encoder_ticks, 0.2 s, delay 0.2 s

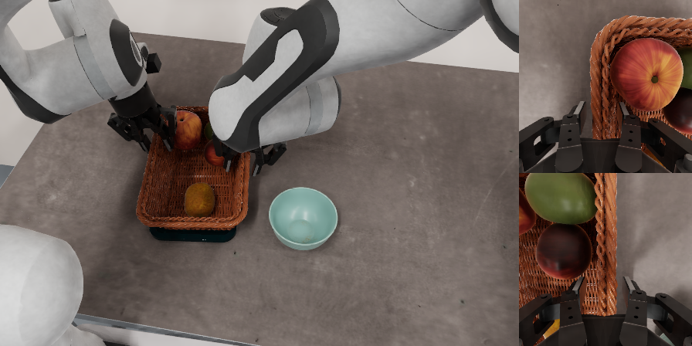R joints 29 28 15 -125 7 159 -17, 411 119 60, -2 21 -98, 12 -97 -21, 43. L joints 4 12 -4 -148 -31 158 -23, 439 297 60, 2 -21 -98, 11 -97 21, 37. Camera -113 -1 713, 61 10 -78, 17 -99 0
2379,2366,2218,629,2133,3853,1858,43,2095,2183,2005,366,1700,3845,1792,37

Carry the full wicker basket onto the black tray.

2355,2274,2237,622,2147,3768,1852,43,2095,2059,2029,348,1782,3742,1719,37
